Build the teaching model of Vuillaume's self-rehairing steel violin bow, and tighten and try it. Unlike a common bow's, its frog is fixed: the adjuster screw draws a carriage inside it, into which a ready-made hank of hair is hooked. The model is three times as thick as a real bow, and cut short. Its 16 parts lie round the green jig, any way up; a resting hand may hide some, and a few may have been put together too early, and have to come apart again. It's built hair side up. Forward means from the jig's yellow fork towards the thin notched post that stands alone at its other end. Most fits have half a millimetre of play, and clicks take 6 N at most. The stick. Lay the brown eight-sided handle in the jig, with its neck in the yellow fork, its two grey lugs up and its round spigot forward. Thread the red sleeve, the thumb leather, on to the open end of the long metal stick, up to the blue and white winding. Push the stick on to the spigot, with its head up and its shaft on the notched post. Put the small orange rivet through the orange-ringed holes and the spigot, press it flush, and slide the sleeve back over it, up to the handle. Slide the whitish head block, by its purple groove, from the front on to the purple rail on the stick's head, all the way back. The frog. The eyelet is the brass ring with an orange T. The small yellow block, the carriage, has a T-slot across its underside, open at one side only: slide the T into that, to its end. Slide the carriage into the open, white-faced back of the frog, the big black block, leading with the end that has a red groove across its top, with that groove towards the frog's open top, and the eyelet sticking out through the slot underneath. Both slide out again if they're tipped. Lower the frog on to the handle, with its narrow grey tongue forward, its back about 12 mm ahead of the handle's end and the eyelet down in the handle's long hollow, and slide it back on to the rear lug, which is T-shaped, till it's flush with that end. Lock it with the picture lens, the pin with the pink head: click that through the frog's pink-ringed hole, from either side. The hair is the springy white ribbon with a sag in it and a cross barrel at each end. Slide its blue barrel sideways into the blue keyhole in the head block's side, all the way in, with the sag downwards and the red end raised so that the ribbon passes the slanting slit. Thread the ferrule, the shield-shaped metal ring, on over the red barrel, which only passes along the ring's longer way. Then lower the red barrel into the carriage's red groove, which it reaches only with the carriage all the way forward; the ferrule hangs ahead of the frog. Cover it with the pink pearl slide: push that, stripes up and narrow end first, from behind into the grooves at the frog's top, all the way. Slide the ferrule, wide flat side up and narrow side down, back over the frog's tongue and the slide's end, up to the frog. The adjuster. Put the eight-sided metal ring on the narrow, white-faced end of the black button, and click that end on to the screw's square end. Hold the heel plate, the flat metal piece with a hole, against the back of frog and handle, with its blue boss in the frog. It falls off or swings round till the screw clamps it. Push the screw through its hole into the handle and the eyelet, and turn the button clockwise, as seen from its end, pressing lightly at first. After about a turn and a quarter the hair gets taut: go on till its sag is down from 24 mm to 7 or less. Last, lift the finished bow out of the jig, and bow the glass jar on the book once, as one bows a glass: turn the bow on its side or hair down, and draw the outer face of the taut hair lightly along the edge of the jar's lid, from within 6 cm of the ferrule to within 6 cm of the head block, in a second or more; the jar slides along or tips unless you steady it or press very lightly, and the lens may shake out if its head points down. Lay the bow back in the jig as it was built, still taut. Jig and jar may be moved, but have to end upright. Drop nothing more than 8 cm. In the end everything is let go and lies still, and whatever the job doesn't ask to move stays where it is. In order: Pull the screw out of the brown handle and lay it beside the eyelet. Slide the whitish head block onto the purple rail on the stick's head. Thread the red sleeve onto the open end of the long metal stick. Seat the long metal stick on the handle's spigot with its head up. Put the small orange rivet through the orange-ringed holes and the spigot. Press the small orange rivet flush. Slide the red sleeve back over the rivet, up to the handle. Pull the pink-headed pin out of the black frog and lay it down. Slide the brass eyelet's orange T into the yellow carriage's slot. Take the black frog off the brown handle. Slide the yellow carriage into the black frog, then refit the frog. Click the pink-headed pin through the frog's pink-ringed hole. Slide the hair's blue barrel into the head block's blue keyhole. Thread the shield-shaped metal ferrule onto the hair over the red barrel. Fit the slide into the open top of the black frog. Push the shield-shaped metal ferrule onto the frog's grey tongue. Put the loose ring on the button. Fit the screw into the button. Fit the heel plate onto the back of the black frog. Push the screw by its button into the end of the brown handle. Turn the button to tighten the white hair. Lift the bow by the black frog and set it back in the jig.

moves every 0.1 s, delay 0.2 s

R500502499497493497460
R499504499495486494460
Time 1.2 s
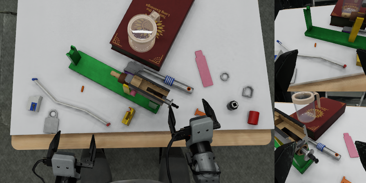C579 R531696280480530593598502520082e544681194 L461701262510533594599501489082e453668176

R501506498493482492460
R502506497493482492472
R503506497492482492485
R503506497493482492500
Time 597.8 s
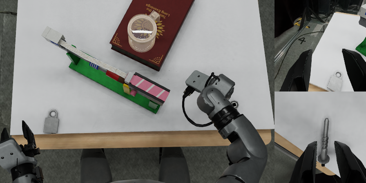C579 R554729285507600493562501578024e559671251 L426688266464535586592501539042e418640219

R499498504
R498497504
R498498504
R498497504
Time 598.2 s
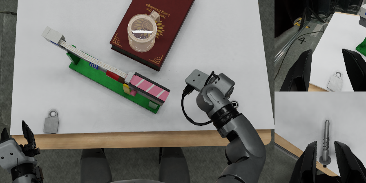C579 R553729286506600493564502577024e559672251 L426688266464535586592501539042e418640219

R498497504
R498497504
R498497504
R498497504
R498498503
R499498503
R499498503
R499498503
R499498503
R499498503
R499498502
R499498502
R499498502
R499499502
R499499502
R499499502
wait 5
R501508500
R501514500
R502517499500501500500
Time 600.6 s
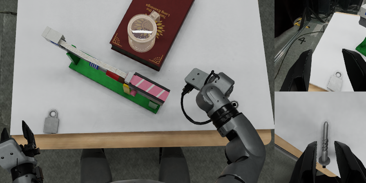C579 R553729287506600494564501577024e558672252 L426688266464535586592501539042e418640219

R503515498
R503511498
R502510497
R502510497
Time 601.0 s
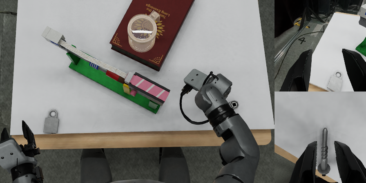C579 R553733287505600495564500577024e556674251 L426688266464535586592501539042e418640219

R501510497
R502509497
R502508496
R502508496
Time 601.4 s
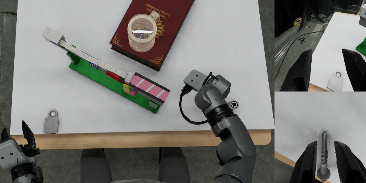C579 R553736287506600495565500576024e555675251 L426688266464535586592501539042e418640219

R501506497
R501504497
R501502497499500500476
R500501498499500500476
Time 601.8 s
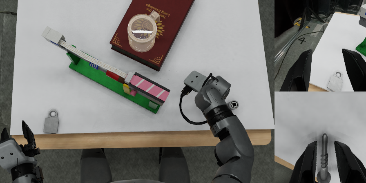C579 R554738287506600495565500576024e554675251 L426688266464535586592501539042e418640219

R500502497499500500490
R500502497499500500493
R500501498499500500493
R500501498499500500493
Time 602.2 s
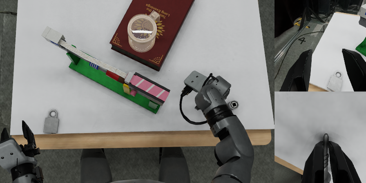C579 R554738287506600495565500576007e554675251 L426688266464535586592501539042e418640219

R500501497
R500502497
R500501498
R500501498
R500502497
R500502498
R500501498
R500501497
R500501497
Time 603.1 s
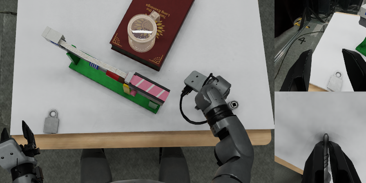C579 R554738287505600495565500576007e554675251 L426688266464535586592501539042e418640219

R500501498
R500502497
R500502497
R500502497
R500502497
R500502497
R500502497
R500502497
R500501497
R500501497
R500501497
R500501498
R500501498
R501501498
R501501498
R501501498
R501489498
R501476497
R502472498506501504493
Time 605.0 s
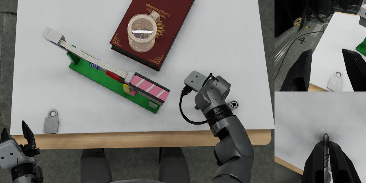C579 R553738287505600495565500576007e555675251 L426688266464535586592501539042e418640219

R503475500513502508493
R503476502518504512493
R501473507520505513493
R503471509521505513493
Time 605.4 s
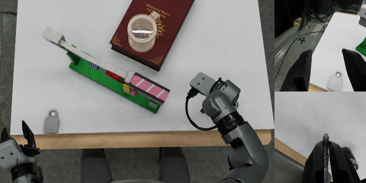C579 R555730284498600503567499574007e562674244 L426688266464535586592501539042e418640219

R504471509521505513493
R506472509522505512493
R507472509522505512493
R508472509522505512493
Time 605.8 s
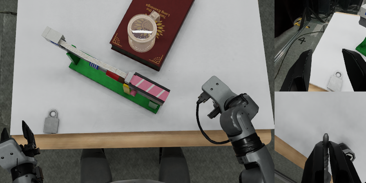C579 R557723284484596525573494568007e567675232 L426688266464535586592501539042e418640219

R509472508521505512493
R510473507521505511493
R510474505521505511493
R510476504521505511493
